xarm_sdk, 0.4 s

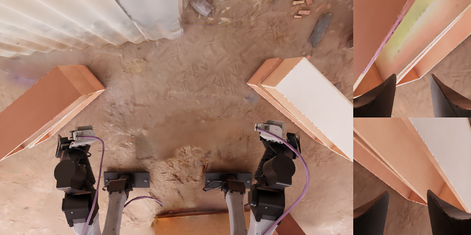R 294 -364 278, 68 -50 -54, 1 -73 69, 46. L 282 350 274, 70 46 -55, -5 -74 -67, 41. Camera 490 -37 999, -20 4 -98, -1 -100 -3
right.set_servo_cartesian([294.0, -364.4, 278.0, 128.2, -29.3, 32.6])
right.set_gripper_position(451)
left.set_servo_cartesian([282.0, 350.0, 274.5, -129.6, -29.7, -34.5])
left.set_gripper_position(398)

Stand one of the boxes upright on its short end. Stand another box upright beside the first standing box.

right.set_servo_cartesian([286.2, -393.1, 274.8, 109.7, -16.6, 41.6])
right.set_gripper_position(489)
left.set_servo_cartesian([274.8, 376.8, 275.2, -109.9, -17.3, -46.9])
left.set_gripper_position(480)
